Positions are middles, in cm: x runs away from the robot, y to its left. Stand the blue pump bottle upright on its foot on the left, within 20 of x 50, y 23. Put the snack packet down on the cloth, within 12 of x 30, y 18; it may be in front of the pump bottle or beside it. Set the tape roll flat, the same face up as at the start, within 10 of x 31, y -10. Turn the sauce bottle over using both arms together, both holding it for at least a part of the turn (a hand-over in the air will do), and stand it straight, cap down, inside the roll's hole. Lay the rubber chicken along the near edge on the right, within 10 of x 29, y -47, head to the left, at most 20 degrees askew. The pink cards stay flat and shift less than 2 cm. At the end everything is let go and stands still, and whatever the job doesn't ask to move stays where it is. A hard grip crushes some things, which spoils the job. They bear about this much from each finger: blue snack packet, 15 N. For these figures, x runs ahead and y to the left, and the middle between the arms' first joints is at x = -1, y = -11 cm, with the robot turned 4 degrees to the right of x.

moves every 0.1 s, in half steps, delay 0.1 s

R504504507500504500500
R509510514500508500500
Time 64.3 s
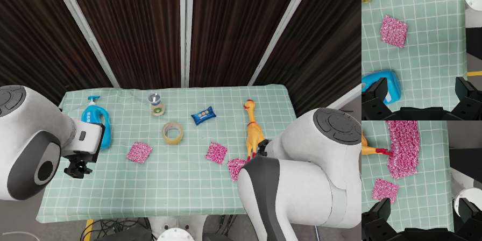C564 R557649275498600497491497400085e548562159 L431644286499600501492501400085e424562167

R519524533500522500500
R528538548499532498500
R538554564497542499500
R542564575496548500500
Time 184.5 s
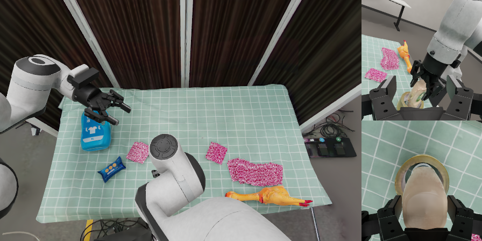C564 R488693283500600500407500463069e538556208 L449643320583527452464460416064e410570250

R501478497500500500516 L429486530530538507500
R502452499 L421488536532542506500
R502426499 L420492541532544506500
R518402495 L422500545531544504500
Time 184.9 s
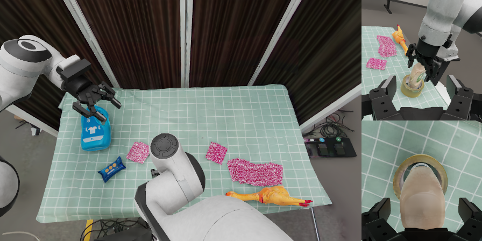C564 R488692283498600499406498465085e538556206 L438640323572542445452472417064e409571251

R535386495501496494500 L426506547529544505500
R562394489504496495500 L430516546527542505500
R580408485504496495500 L433522547527540505500
R582428479503494498500 L442524543521534503500
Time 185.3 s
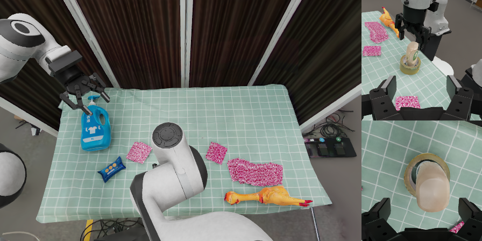C564 R494680286500600499406500465085e537555196 L428640328559555441438483423064e408575256

R590446474 L448526542518532503500
R592458470 L450526541518532503500
R594464469 L450528541519532504500
R571468470 L462524533514526503500
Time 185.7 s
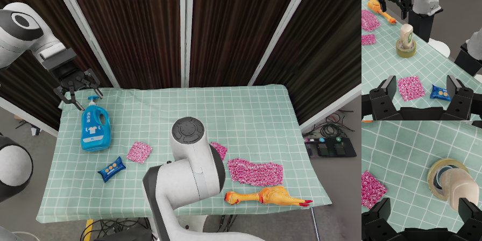C564 R508676286502600500406501465085e537555188 L420643333549563441429490430064e407579260

R571466470 L463528535512526504500
R575464472 L458534538515528505500
R580462473 L456538542518528505500
R590460474 L452550551520528506500
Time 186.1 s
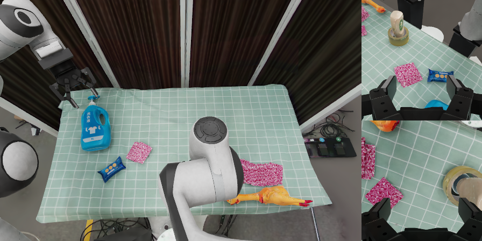C564 R519675285502600499406501465085e538555183 L413646337541570441422493438064e406582263

R594460474 L447562559520530506500
R592462473 L448566561520530506500
R593462475 L450572563520528506500
R594462474 L452576563520528506500
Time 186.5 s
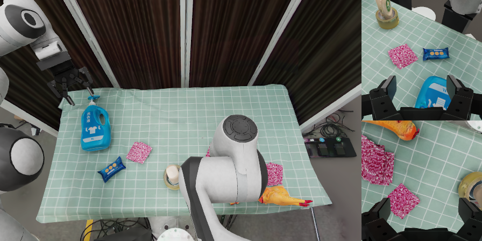C564 R533672285500600499406500466085e538556180 L405653343531578445415497448064e406586266

R597462474502494499500 L450578563519528507500
R574466475502494499500 L463560550513522506500
R574466475502494499500 L466560547512520504500
R576466474500492500500 L467562549512520504500
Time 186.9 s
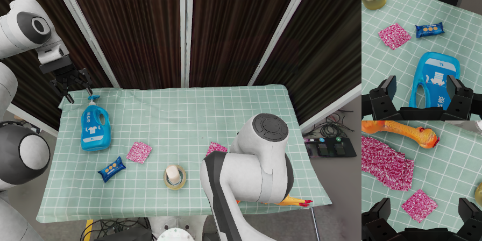C564 R546670285501600500406500466085e539556178 L399662350524583450410500456064e405590269

R584464473500492500500 L464568551513520506500
R568466473501492502500 L470558543509516504500
R568466476501492502500 L471566544508516505500
R566464477501492502500 L467574549509518506500
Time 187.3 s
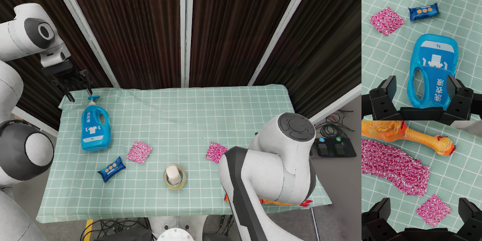C564 R559669284501600499406500466085e539556178 L394669355520586454407501462064e405594271

R572462479501492502500 L462586557511518507500
R554464480501492502500 L473572548508516505500
R549462484501492502500 L473576548508516505500
R545464486501492502500 L470578550508516505500
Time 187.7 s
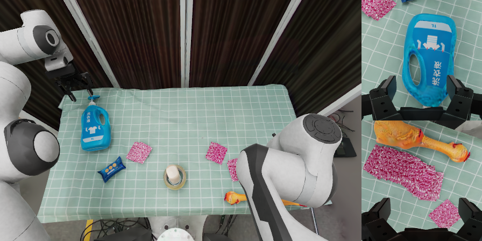C564 R569668283501600500406501466085e540556179 L390679361516589458405502468064e404600274

R545464486501492502500 L468582554509516506500
R538466485499492503500 L472572546507514507500
R529470486499492503500 L476568544506514506500
R521472489499492503500 L480560539506512506500
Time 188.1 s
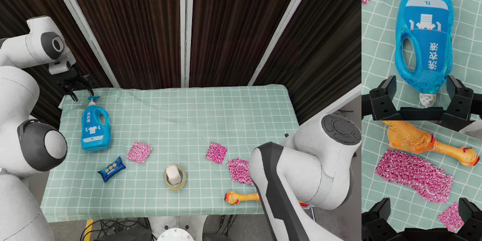C564 R576666283501600501406502466085e540556179 L386688366513591461404502472064e403608277

R514474491499492503500 L482552535506512506500
R511476491498492504500 L484546531504512507500
R508478490498492504500 L485540526503510505500
R504480491498492504500 L489534521502510506500
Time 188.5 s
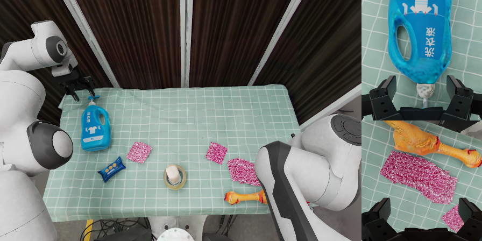C564 R579665283502600501406502466085e540556179 L384693370511592463403502475064e403613279

R500480493498492504500 L491532520502508506500
R497482492498492504500 L490532518502508506500
R496482493498492504500 L490532518502508506500
R496482493498492504500 L490534518502510506500
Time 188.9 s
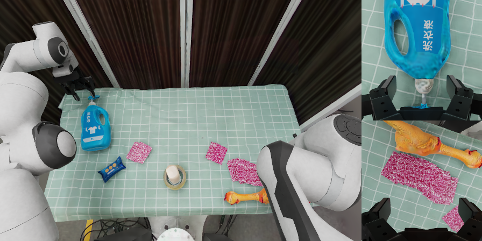C564 R580665282501600501406501466085e540556179 L383695371510593464403502476064e403617280

R497482495499494503500 L492532517502510506500
R495486496 L495528515500508504500
R493490497 L497522511500506504500
R492494495 L498518508500506504500
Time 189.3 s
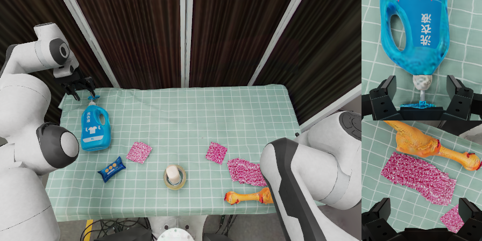C564 R580663282500600499407500463085e540556179 L382697373510593465403502477064e403620281

R492496495 L499516506499506506500
R492496495 L499516506499506506500e510528508
R493498497 L499514506498506504500
R495500496 L500512504
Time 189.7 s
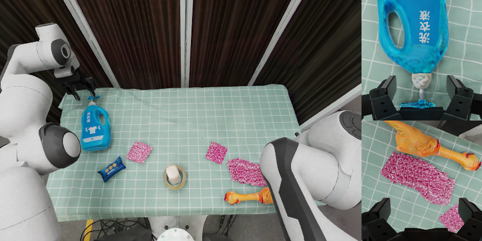C564 R579663282500600500407500463085e540556178 L382698373507593465402500479064e404622281

R497502495 L500506500e504514502
R497504495 Le500502500
R498504497 L498494497e498490497
L501492497e495484496
